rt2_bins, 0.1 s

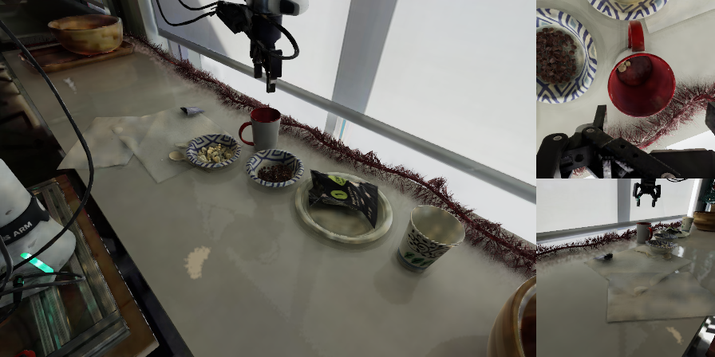R 595 -39 195, 0 1 -100, 35 94 1, 88. Camera 140 -544 480, 51 54 -67, 74 -67 2

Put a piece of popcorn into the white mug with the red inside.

0 128 128 128 128 128 128 0
